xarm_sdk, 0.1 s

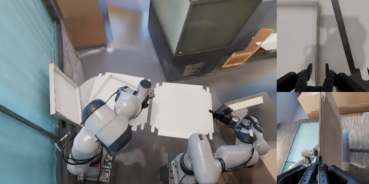R 423 -545 14, 28 92 28, 1 29 -96, 3. L 382 47 97, 2 10 -99, -37 -92 -10, 37. Camera -130 33 1286, 47 2 -88, 8 -100 2
right.set_servo_cartesian([423.4, -545.4, 14.1, -73.5, 4.1, -16.1])
right.set_gripper_position(29)
left.set_servo_cartesian([381.8, 47.2, 96.6, -174.4, 1.2, -21.8])
left.set_gripper_position(349)

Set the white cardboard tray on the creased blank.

right.set_servo_cartesian([423.7, -545.5, 14.1, -73.6, 4.1, -16.1])
right.set_gripper_position(3)
left.set_servo_cartesian([384.6, 54.4, 97.1, -177.2, 0.4, -22.8])
left.set_gripper_position(342)
